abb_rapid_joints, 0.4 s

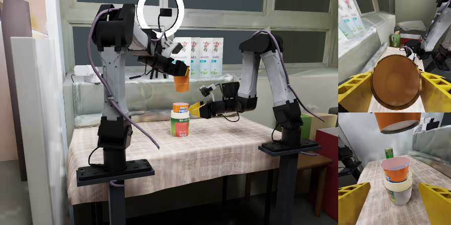R joints 19 112 26 73 -57 -4, 295 -60 103, 23 97 -11, 96 -24 -10, 93. L joints -31 91 69 -9 44 22, 318 -16 267, 18 -91 -36, -98 -19 -1, 72. Camera -745 411 353, 92 -33 -22, -33 -94 0
T_ROB_R: MoveAbsJ [18.9,111.6,26.5,73.1,-56.9,-4.4], vmax, fine, tool0;
T_ROB_R: g_MoveTo 93.4;
T_ROB_L: MoveAbsJ [-31.1,90.5,69.5,-8.8,43.8,22.0], vmax, fine, tool0;
T_ROB_L: g_MoveTo 71.6;

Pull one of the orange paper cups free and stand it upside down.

T_ROB_R: MoveAbsJ [11.7,101.2,25.8,69.6,-64.9,7.0], vmax, fine, tool0;
T_ROB_R: g_MoveTo 93.5;
T_ROB_L: MoveAbsJ [-30.9,88.3,54.4,16.0,41.3,-4.8], vmax, fine, tool0;
T_ROB_L: g_MoveTo 70.0;
